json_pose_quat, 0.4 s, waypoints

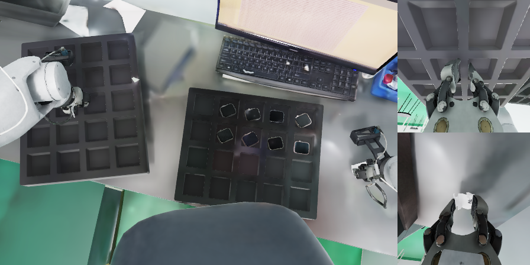R 278 -480 35, 17 2 -99, 16 -99 0, 38. L 510 309 128, 17 0 -99, 4 -100 0, 17. Camera 191 4 994, 24 -2 -97, -7 -100 0
{"right": {"position": [0.278, -0.480, 0.035], "rotation": [0.006, -0.993, -0.079, -0.085], "gripper": 0.038}, "left": {"position": [0.510, 0.309, 0.128], "rotation": [0.001, -0.996, -0.022, -0.084], "gripper": 0.017}}

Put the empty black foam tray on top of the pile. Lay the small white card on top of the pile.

{"right": {"position": [0.278, -0.480, 0.036], "rotation": [0.006, -0.993, -0.079, -0.086], "gripper": 0.036}, "left": {"position": [0.471, 0.185, 0.131], "rotation": [-0.021, -0.973, 0.214, -0.086], "gripper": 0.000}}
